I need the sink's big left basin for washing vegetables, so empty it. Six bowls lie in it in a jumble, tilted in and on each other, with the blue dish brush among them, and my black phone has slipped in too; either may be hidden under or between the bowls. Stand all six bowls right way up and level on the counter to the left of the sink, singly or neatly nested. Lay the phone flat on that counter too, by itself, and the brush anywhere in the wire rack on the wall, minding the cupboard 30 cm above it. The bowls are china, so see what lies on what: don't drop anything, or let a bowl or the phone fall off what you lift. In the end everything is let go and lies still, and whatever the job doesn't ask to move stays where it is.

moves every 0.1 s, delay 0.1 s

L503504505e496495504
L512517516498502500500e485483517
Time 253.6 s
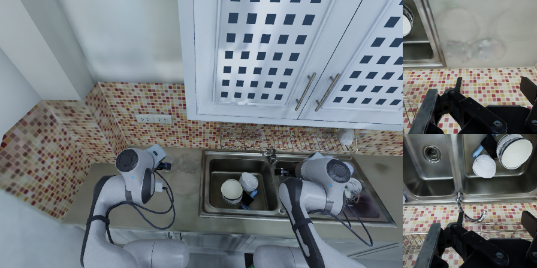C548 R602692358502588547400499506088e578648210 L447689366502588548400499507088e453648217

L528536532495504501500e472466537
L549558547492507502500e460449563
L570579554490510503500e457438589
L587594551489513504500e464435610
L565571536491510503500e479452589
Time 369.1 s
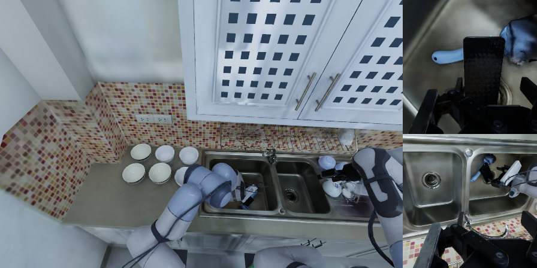C548 R647697353468591525405468496088e598630239 L577822385535594499427527437088e506674335

L517529506499501496500
L519525504500502497500
L517521503500502497500
L514519503500502498500
L511515503
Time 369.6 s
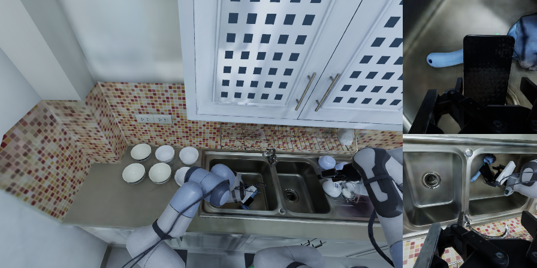C548 R647697353468591525405468496088e598630239 L580830385538593497428527436088e506683339

L508511504
L506509504
L505507504
L504507503
L503507503
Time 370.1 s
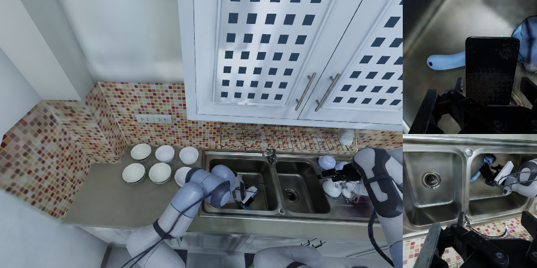C548 R647697353468591525405468496088e598630239 L582832386538592497428528436088e507685339

L503507502
L502506502
L502503501
hold
hold
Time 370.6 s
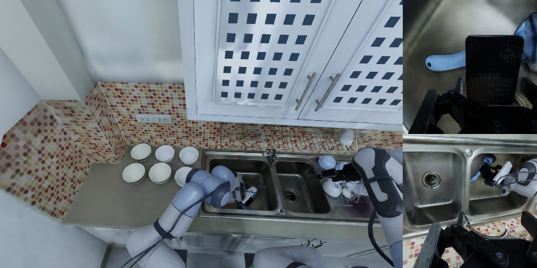C548 R647697353468591525405468496088e598630239 L582834386538592497427528437088e507688339

L500498499
L499498499
L499498499
L498498500
L498498500
L498499500
L498499499
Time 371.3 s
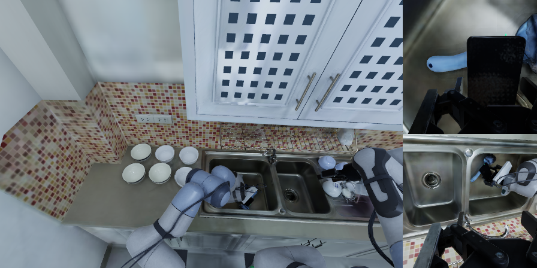C548 R647697353468591525405468496088e598630239 L583834386539592497427529438088e507688339

L499499499
L499499498
L499499498500500500460
L499499498500500500460
L498499498500500500460
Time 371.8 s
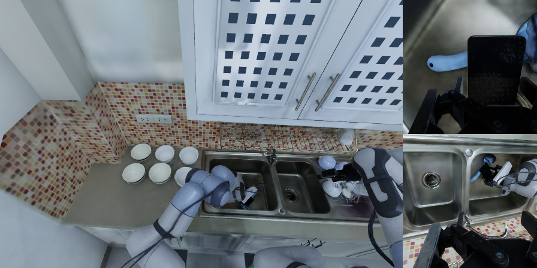C548 R647697353468591525405468496088e598630239 L583834387539592497427529438081e506688340

L498500499500500500460
L498500499500500500460
L498500499500500500460
L498500499
hold
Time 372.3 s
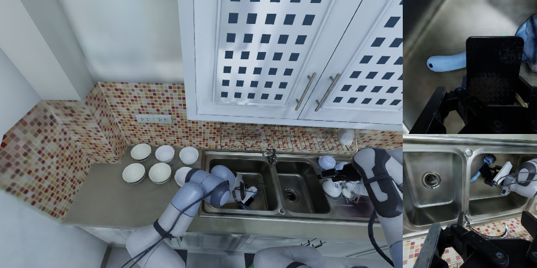C548 R647697353468591525405468496088e598630239 L583834386539592497427529438074e506688340

hold
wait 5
L499493499
L498486499
L497476500
L495466502
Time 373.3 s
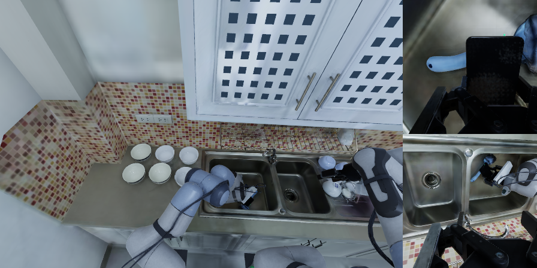C548 R647697353468591525405468496088e598630239 L582833386539592497427529438074e506686340

L494455501500499501490
L494447498
L490439493500498502490
L486434489499497503490
L487449491499497503490
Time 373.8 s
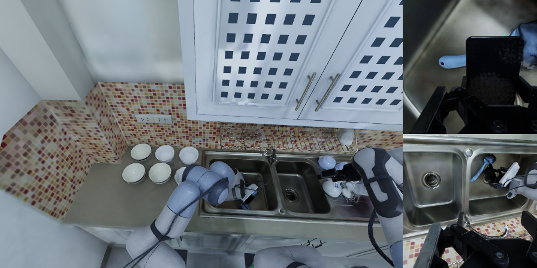C548 R647697353468591525405468496088e598630239 L580820385539592498427530439074e503675338

L491466494498498502490
L496481498499498502490
L501492500
L504496503
L506495504
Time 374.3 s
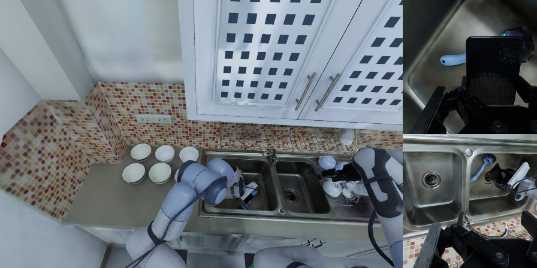C548 R647697353468591525405468496088e598630239 L576810383537593497426527438074e501664334

L507494505
L507494505
L506495505
L504497504
L502500503
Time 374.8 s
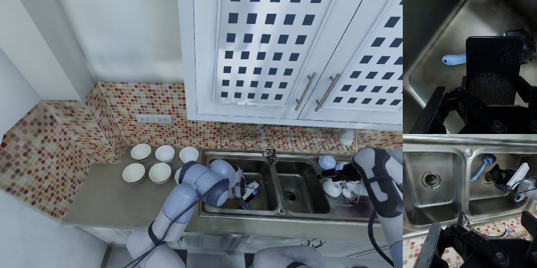C548 R647697353468591525405468496088e598630239 L577809383536593498427527437074e502664332

L500502502
L500502500
L500502500
L501502500
L501502500
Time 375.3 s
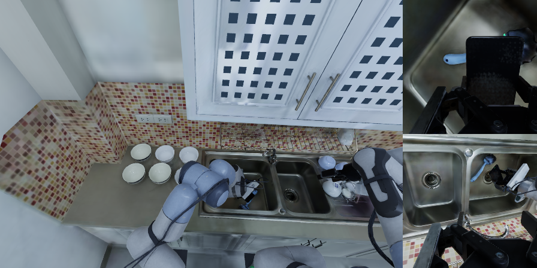C548 R647697353468591525405468496088e598630239 L578808384536593498427527437074e502663332

L501502500
L501502500
L501502500
L501502500
L501502500
L492485496500500501490
L484468493
L468449488500499503490
L452432481499498504490
L435425475499497506490
L424424470499497506490
L416431467499497507490
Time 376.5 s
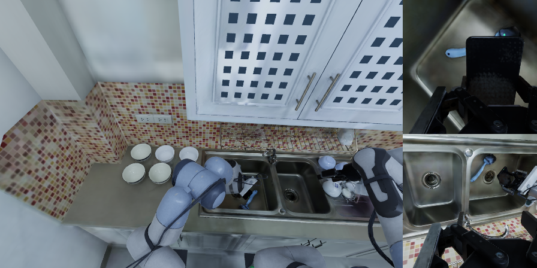C548 R647697353468591525405468496088e598630239 L569793383535594498427526436074e496651325

L412438465499497507490
L409446466499497507490
L408451467499497507490
L407456468500497507490
L407459469500498507490
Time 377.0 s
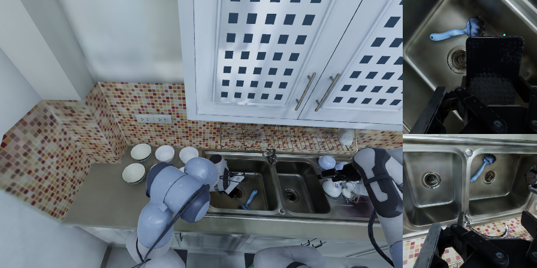C548 R647697353468591525405468496088e598630239 L541774377529596499428521434074e480632308

L407463469500498506490
L407466469500497506490
L407469470500497506490
L408472470501497505490
L409475470501497505490
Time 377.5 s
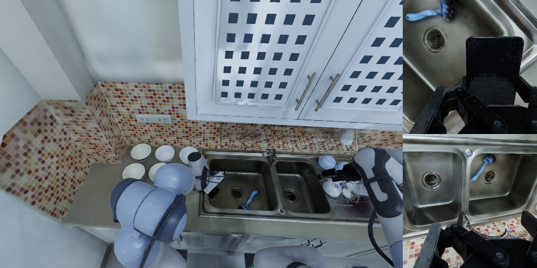C548 R647697353468591525405468496088e598630239 L509763372522597498428515432074e463623291

L409477470501498505490
L410480471501499505490
L411483472502499505490
L411486473502499505490
L412489473502499505490
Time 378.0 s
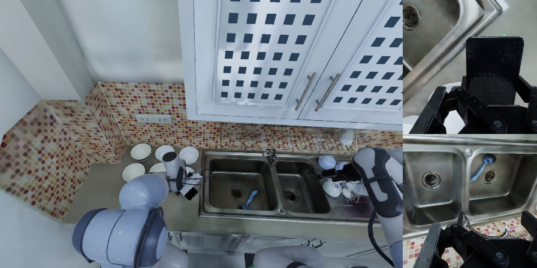C548 R647697353468591525405468496088e598630239 L475757367517599499430511429074e452621275

L413492474502500505490
L414495475502500505490
L415498476501500506490
L416501477501500506490
L417505478501500506490
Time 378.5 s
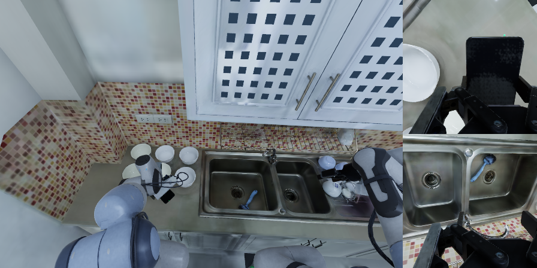C548 R647697353468591525405468496088e598630239 L442756361511599500432508427074e449622267

L416508481501500506490
L415514485500499506490
L412520488500499507490
L416529491498500508490
L419535492497501508490
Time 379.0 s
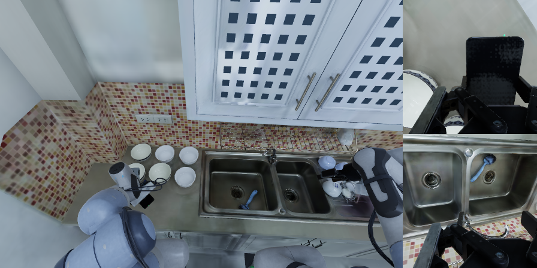C548 R647697353468591525405468496088e598630239 L412759356508600503434508425074e447622270

L431538494496501508490
L441540497496500507490
L455539500497500506490
L464538502497501505490
L474536502497501504490
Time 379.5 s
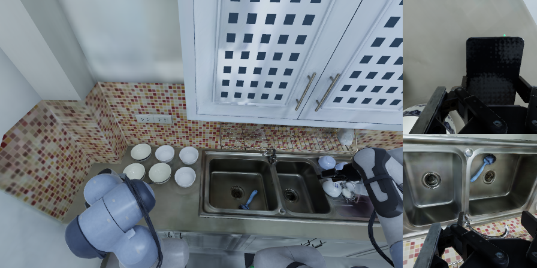C548 R647697353468591525405468496088e598630239 L390771354502600503435503424074e443624291

L481533503498502503490
L487529504498502503490
L490526503499502503490
L491522501
L492519499
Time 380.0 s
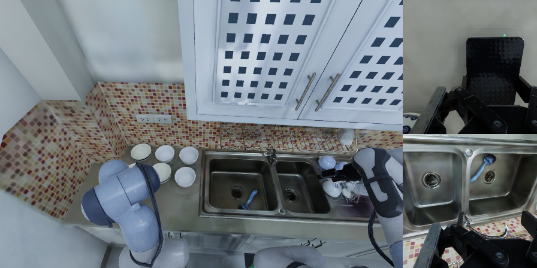C548 R647697353468591525405468496088e598630239 L386782356500600501435501424074e442629308

L493516498
L493514498
L493512498
L494511498
L494508498
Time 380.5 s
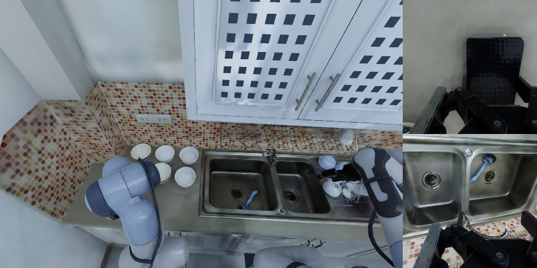C548 R647697353468591525405468496088e598630239 L386787356500600501434501425074e441631313

L494505498
L494503498
L495503498
L495503498500501501514
L495503498500501501514
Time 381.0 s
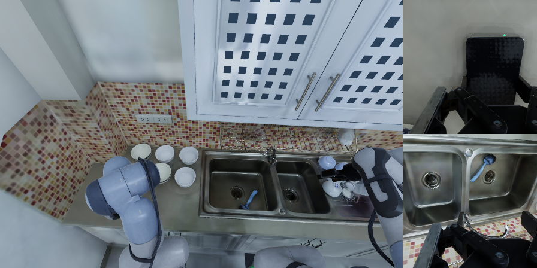C548 R647697353468591525405468496088e598630239 L386788356500600501434501425074e440632315

L495503497500500501514
L496503497499500501512
L499502498
hold
hold
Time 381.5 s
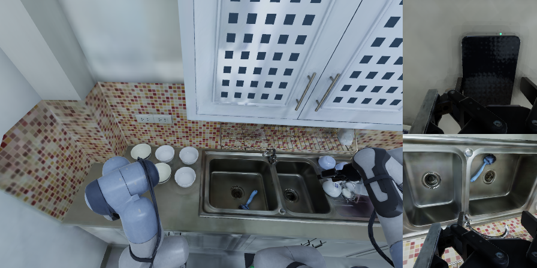C548 R647697353468591525405468496088e598630239 L384789355499600501434500425088e440633315

hold
hold
hold
hold
hold
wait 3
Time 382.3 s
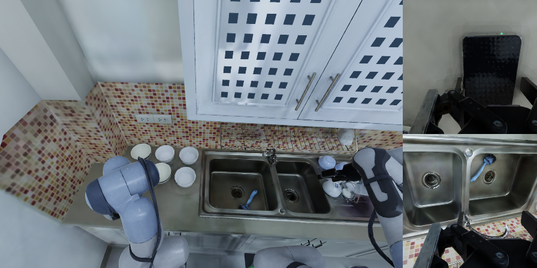C548 R647697353468591525405468496088e598630239 L384789356499600501433500425088e440633315

hold
hold
hold
hold
hold
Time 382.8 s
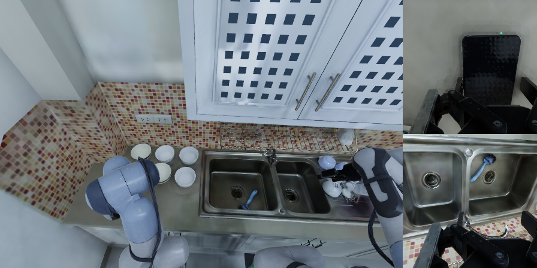C548 R647697353468591525405468496088e598630239 L384789355498600500434499425088e440633315

hold
L502484499
L502468499
L521454506502504498470
L542444515504508496470
L568448519506512494471
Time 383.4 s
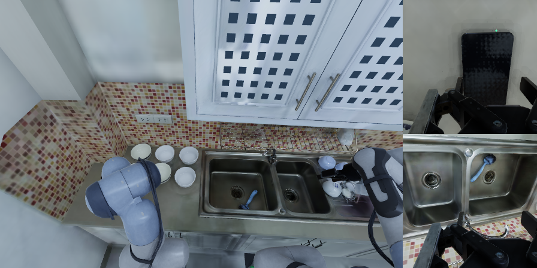C548 R647697353468591525405468496088e598630239 L384783356496600496432495427080e442630310

L586455519508514493486
L595465517508515493500
L597471516507516494500
L597476516506517494500
L595478516506517495500
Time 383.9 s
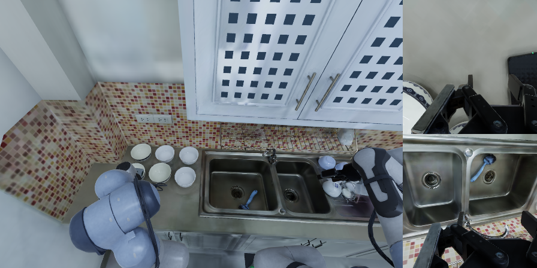C548 R647697353468591525405468496088e598630239 L412771362502600500420501440058e446623289

L592481516505517495500
L591483515505517496500
L590485515504516495500
L591487515504516495500
L592489515504516494500
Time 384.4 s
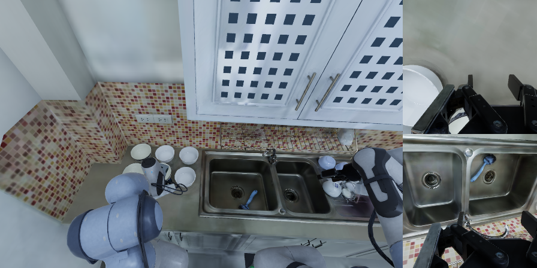C548 R647697353468591525405468496088e598630239 L446766368506600502409506460058e449622282

L591491515504516494500
L590492518504515494500
L588494521504516495500
L586499524504516496500
L585505526504517497500
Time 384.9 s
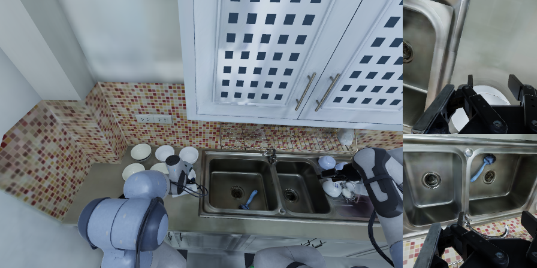C548 R647697353468591525405468496088e598630239 L481764371513599503403513479058e453622285

L585511528504518497500
L586515528503518497500
L587519528503518497500
L587521528503518497500
L588524528503517497500
